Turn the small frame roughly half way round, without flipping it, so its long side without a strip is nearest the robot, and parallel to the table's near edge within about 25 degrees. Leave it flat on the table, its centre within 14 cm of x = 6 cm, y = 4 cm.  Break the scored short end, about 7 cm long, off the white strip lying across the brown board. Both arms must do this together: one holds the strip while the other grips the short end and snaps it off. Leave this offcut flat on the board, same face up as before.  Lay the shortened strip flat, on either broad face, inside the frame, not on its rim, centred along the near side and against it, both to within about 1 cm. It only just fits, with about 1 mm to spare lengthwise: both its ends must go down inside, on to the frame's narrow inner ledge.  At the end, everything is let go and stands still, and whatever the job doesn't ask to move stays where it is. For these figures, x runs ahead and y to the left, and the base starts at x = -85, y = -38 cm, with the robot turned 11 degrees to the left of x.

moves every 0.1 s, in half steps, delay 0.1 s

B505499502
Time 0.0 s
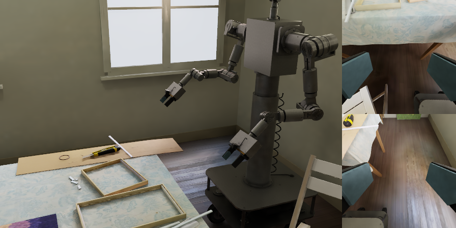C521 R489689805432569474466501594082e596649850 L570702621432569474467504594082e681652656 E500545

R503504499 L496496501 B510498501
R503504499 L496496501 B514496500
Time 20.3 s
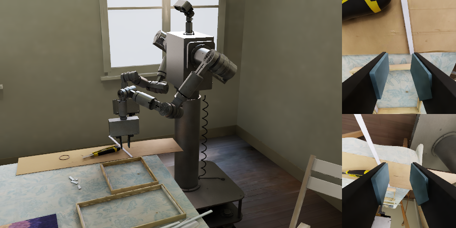C521 R441698723511589456591508540031e471657798 L440703672500600500593500538031e496642645 E500545

R541506464492518480500 L494500583502466501500
R519504481497510490500e497504508 L497502544500482500500
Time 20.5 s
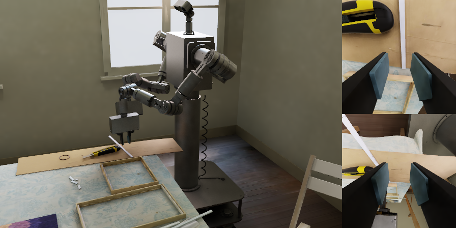C521 R445699719514587453594504535031e472658798 L439703679501600500588499547031e495642651 E500545

R503502497 L500500511
hold
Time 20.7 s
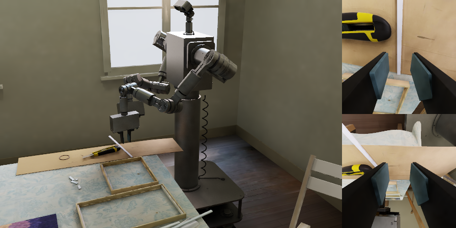C521 R447699718516586452594501533031e472658798 L439703683500600501586499551031e494642654 E500545

hold
hold
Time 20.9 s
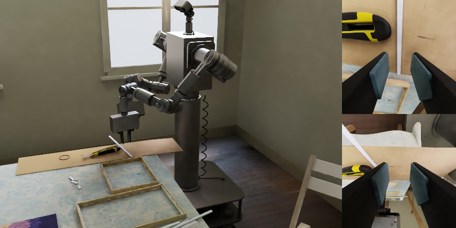C521 R447699718516586452594501533031e472658798 L439703683501600501586499551031e494642654 E500545

L501520498
L502538494
L505550491
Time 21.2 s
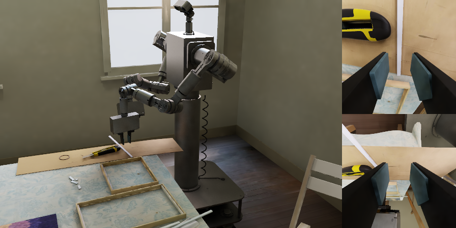C521 R447699718515586452594501533031e472658798 L439706682501600501586499551031e495643654 E500545

L503558491
L505546493
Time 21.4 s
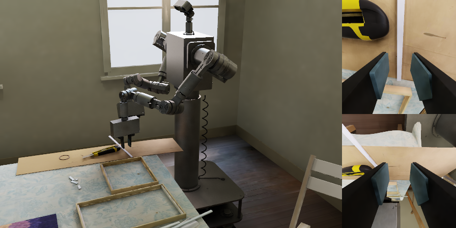C521 R447699718515586452594501533031e472658798 L439712682501600501586499551031e496644654 E500545

L503532497
L500522500e496498494
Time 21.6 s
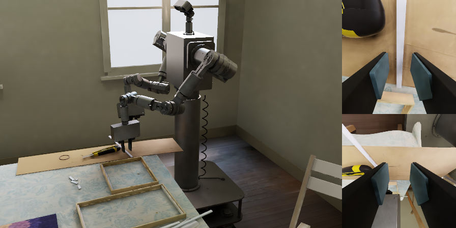C521 R447699718515586452595501533031e472658798 L440717681501600500586499552031e497645654 E500545

L500514500e496496494
L499506496
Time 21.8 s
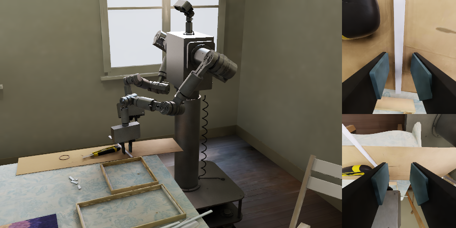C521 R447699718515586452595501533031e472658798 L440719681501600501586499551031e497645653 E500545

hold
hold
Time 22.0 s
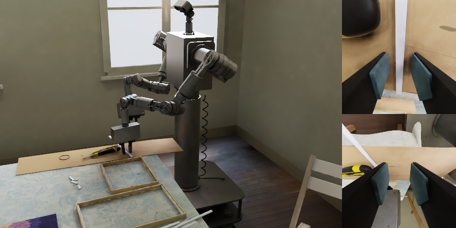C521 R447699718515586452595501533031e472658798 L440719681501600500586499551031e497645653 E500545

hold
L500502500500500500469
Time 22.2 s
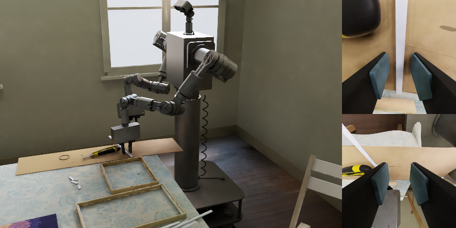C521 R447699718515586452595501533031e472658798 L440719681501600500586499551031e497645653 E500545

L500504500498500499469
L500504500498500499485
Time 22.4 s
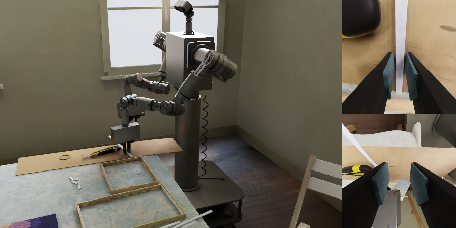C521 R447699718515586452595501533031e472658798 L440719681501600500586499551009e496644653 E500545

L500502500500500500492
L500486500500500500492
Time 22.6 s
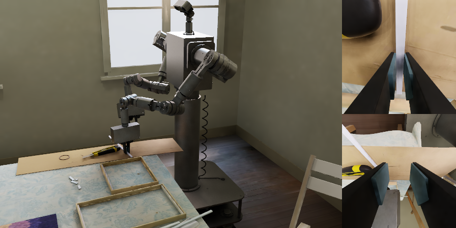C521 R447699718515586452595501533031e472658798 L440719681501600500586499551009e496644653 E500545

L500470500500500500492
L521466482500504500492
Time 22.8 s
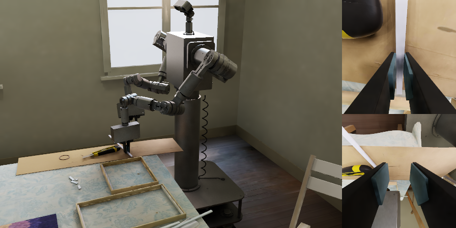C521 R447699718515586452595501533031e472658798 L440717681501600500586499551009e497645653 E500545

L544470465500510500492
L563484448500512500492
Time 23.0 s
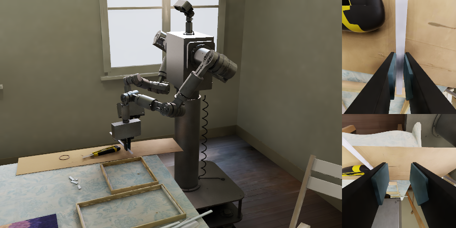C521 R447699718515586452595501533031e472658798 L443712678500600500587500549009e499646649 E500545

L575492439500514500492
L580498435500516500492
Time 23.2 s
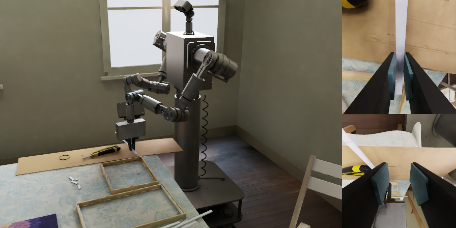C521 R447699718515586452595501533031e472658798 L450710672500600500590500545009e504651642 E500545

L578498436500516500492
L566498445500512500492e563532465
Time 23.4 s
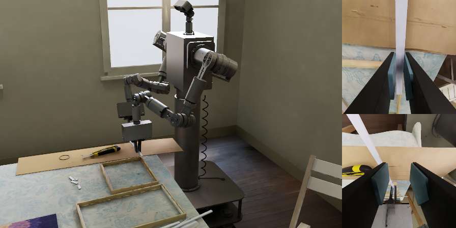C521 R447699718515586452595501533031e472658798 L459710665500600500592500539009e511654635 E500545

L557500454500510500492e556528480
L533502480
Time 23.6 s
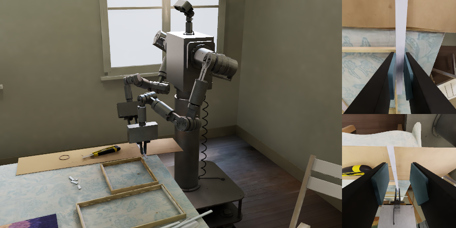C521 R447699718515586452595501533031e472658798 L466709659500600500594500534009e518657630 E500545

L508504494
hold
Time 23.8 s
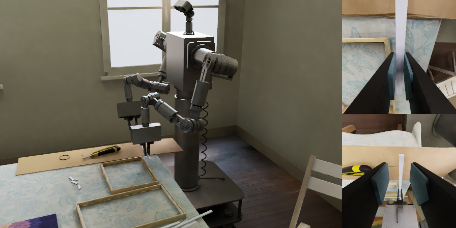C521 R447699718515586452594501533031e472658798 L469709657501600500594499533009e521659629 E500545

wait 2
R505514493
R509528486
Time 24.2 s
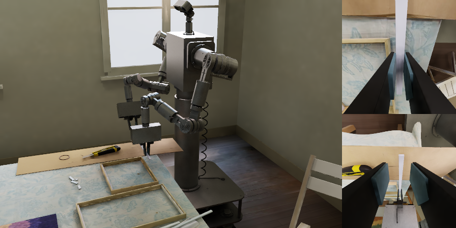C521 R447700717515586452595501532031e472658798 L469709657501600500594499533009e521659629 E500545

R513538481
R514542478e485502514
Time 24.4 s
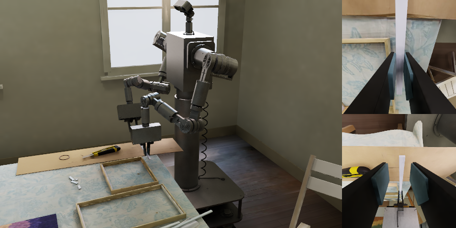C521 R447703716515586452595501532031e472658798 L469709657501600500594499533009e521659629 E500545

R512534485e474500518
R499526496
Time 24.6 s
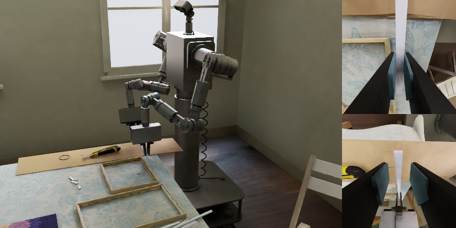C521 R450708713516586452595501533031e471658799 L469709657501600500594499533009e521659629 E500545

R499512497
hold
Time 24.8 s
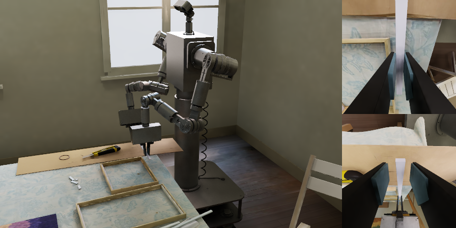C521 R449709713515586452595501532031e470658800 L469709657501600500594499533009e521659629 E500545

hold
hold
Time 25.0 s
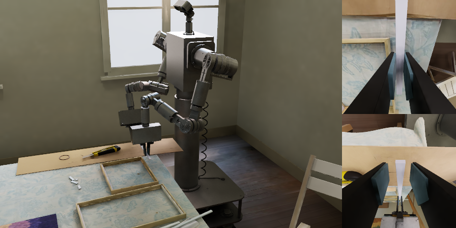C521 R449709713515586452595501532031e470658800 L469709657501600500594499533009e521659629 E500545

R503500499498500499469
R503498497499500497469
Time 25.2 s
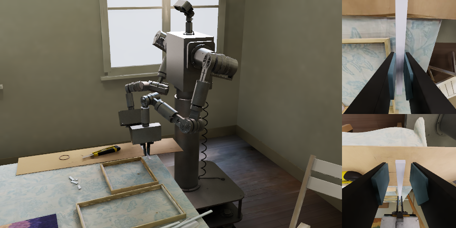C521 R449709713515586452595501532023e470658800 L469709657501600500594499533009e521659629 E500545

R503500497501500498486
R501500498500500500492e486500510
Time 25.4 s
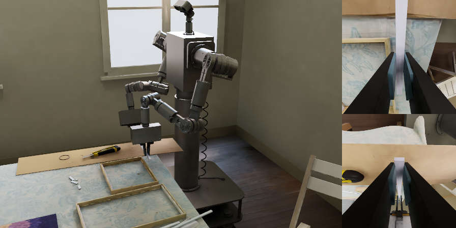C521 R450709712516586452595501532009e470658800 L469709657501600500594499533009e521659629 E500545

R500504500491500497492e483508530
R497508501480500495492
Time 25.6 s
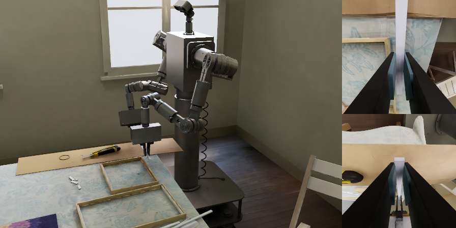C521 R450709712517585451595500532009e469658801 L469709657501600499594499533009e521659629 E500545

R499512502474500491492
R502516501469500487492
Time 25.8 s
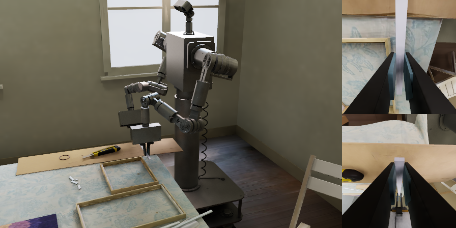C521 R450710712519580444594501533009e469660806 L469709657501600499594499533009e521659629 E500545

R502516501468502489492e495518556
R499514502470502489492e490512552
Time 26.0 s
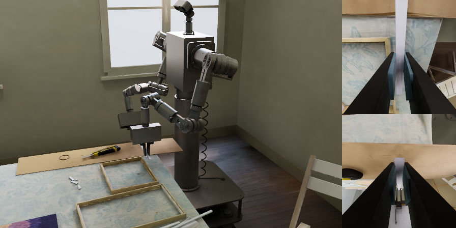C521 R450712712523572434595500533009e469662811 L469709657501600499594499533009e521659629 E500545

R495510513487500495492
R493504519
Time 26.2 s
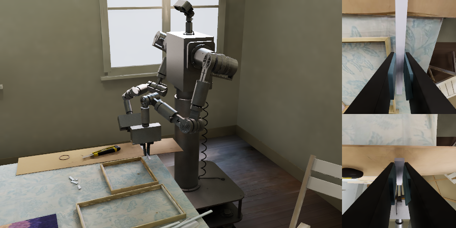C521 R449713712524564427595500532009e468663816 L469709657501600499594499533009e521659629 E500545

R497500509
hold
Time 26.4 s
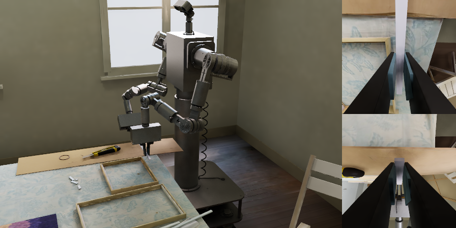C521 R449712713524564427595501532009e468663817 L469709657501600499594499534009e521659629 E500545

hold
hold
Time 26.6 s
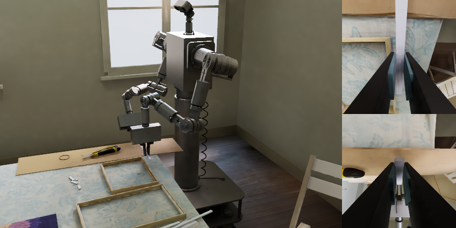C521 R449712713524564427595501532009e468663817 L469709657501600499594499534009e521659629 E500545

L507496479
L515490459
R503500492508502503492 L515488433498494499492
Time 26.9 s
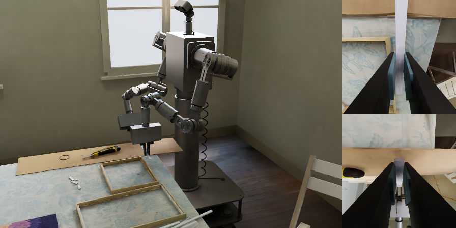C521 R449712713524564427595501532009e468663817 L470708655500600501594500533009e522658627 E500545

R504502489517502506492 L513486416498488499492
R507500481523502508492e480484472 L503486414500480500492
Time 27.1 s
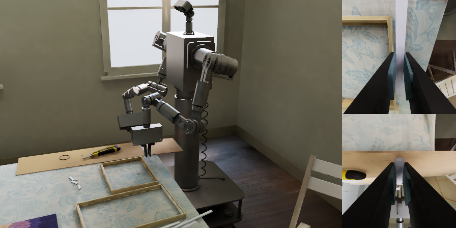C521 R449713713523568430595500531009e468663816 L471707647501600500593499536009e524657622 E500545

R504498478526506509492e475478463 L494488415500474500492
R503500480528504510492 L487488417500470500492
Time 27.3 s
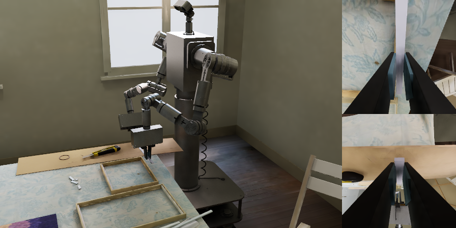C521 R450713711519575436596500529009e466661812 L472705638501600500590499544009e526656618 E500545

R507502479528504510492 L486490421500470500492
R504510482517502506492 L484490424500470500492
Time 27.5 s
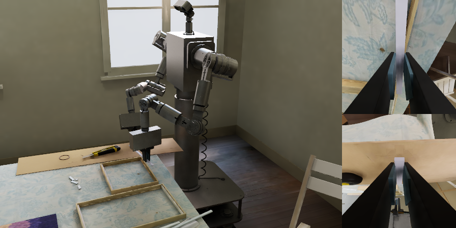C521 R450713709515582445596500527009e465658806 L470704629501600500584499554009e527654614 E500545

R504518489508500503492e483484483 L484490424498468499492
R501516498e477490500 L487492436497474501492
